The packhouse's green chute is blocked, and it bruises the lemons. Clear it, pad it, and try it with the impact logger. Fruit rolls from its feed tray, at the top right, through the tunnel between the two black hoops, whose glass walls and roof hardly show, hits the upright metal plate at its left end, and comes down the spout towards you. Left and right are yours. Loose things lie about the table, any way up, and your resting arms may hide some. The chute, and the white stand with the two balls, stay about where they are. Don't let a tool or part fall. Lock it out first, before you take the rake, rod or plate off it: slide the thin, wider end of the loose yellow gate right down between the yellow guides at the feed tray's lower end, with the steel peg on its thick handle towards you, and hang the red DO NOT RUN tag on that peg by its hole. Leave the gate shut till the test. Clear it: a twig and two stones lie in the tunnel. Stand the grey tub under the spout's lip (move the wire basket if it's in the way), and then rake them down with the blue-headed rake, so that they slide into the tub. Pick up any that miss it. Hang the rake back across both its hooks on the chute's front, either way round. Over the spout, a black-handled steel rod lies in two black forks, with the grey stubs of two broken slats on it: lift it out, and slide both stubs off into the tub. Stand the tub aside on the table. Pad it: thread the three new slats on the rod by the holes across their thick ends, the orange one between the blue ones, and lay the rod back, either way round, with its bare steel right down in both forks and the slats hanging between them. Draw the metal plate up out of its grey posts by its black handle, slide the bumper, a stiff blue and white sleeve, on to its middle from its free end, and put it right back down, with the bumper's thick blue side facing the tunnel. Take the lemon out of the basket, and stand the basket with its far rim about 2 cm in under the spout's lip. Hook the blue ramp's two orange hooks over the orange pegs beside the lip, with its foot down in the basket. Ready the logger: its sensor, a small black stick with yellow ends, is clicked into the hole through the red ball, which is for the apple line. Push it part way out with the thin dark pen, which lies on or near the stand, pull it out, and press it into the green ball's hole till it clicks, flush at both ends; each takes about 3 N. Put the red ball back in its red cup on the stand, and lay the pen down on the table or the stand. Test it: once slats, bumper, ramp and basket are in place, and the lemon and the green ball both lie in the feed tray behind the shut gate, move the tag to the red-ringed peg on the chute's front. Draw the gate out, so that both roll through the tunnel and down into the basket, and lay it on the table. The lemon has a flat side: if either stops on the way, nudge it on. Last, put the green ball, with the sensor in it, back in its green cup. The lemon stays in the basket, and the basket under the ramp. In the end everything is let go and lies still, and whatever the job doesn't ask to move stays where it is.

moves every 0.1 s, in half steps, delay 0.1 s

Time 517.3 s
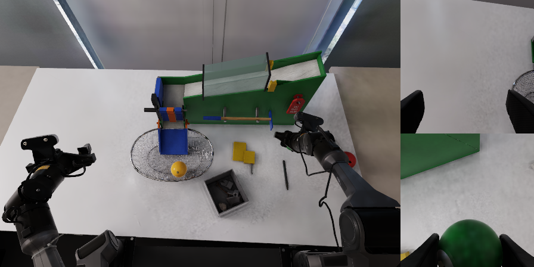C563 R579695343507591541593509463056 L406654317486564576599501517081

R553500519
R555500519502500498490
R561500520502500498490
R574500524502502496490
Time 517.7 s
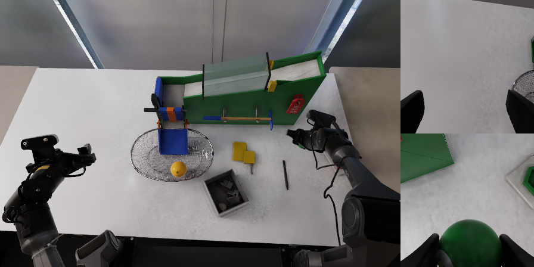C563 R590697345510591540592507462056 L406654317486564576599501517081

R553498519
R553500519502502496490
R561500518
R573502522500502496490
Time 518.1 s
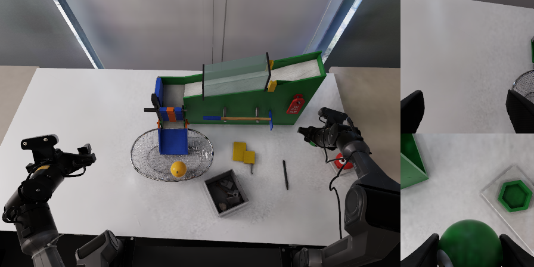C563 R602698348513591539591504460056 L406654317486564576599501517081

R555498517
R553502517500502498490
R559506516498500498490
R567510518498502496490
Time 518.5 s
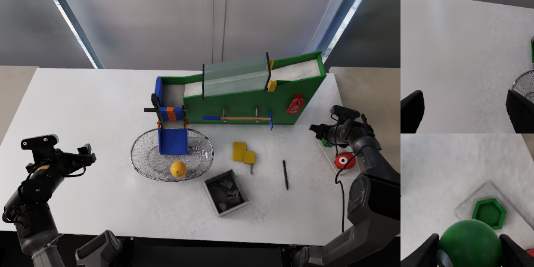C563 R615701351516591538591502458056 L406654317486564576599501517081

R547504513
R523516513
R507526514
R503530516
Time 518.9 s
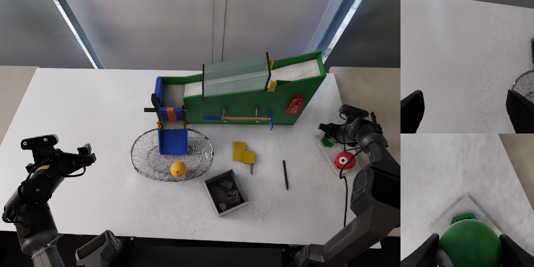C563 R620705352517592536590500457056 L406654317486564576599501517081

R503524518
R503510516
R499502516506498500490
R497502514
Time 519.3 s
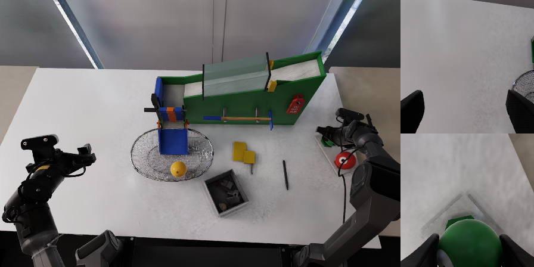C563 R621710353517592536590500457056 L406654317486564576599501517081

R495502514
R495504514
R495506512
R493506512
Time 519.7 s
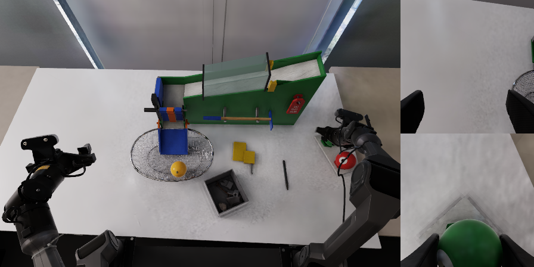C563 R622712354517591537590500457056 L406654317486564576599501517081

R490506509
R490504507
R490504507502498500514
R490504507502498500512
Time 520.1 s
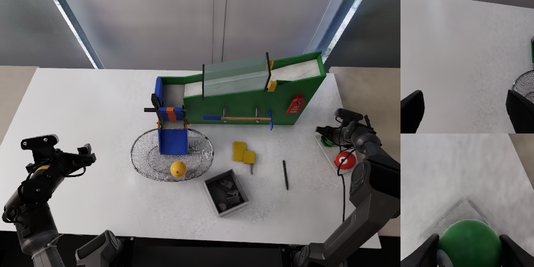C563 R622712355517591538590500457063 L406654317486564576599501517081

R490504505500498500507
R488500505
R490500503
R492498502
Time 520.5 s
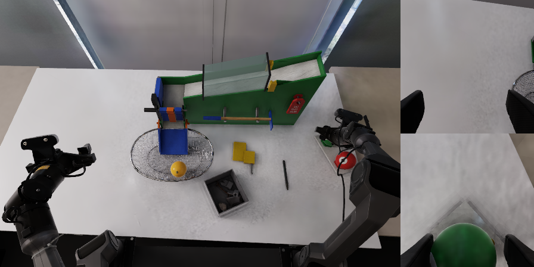C563 R622712355517591538590500457067 L406654317486564576599501517081

R494500500
hold
hold
hold
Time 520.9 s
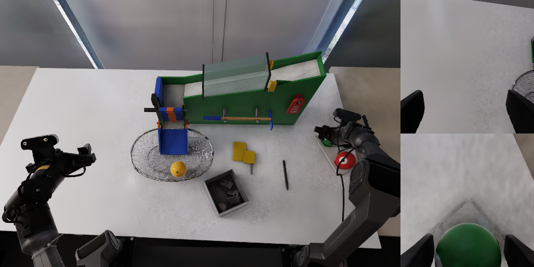C563 R621712355517591538591500458067 L406654317486564576599501517081

hold
R497476488
R495452476500502502500
R490436467
R486430465
R488430463
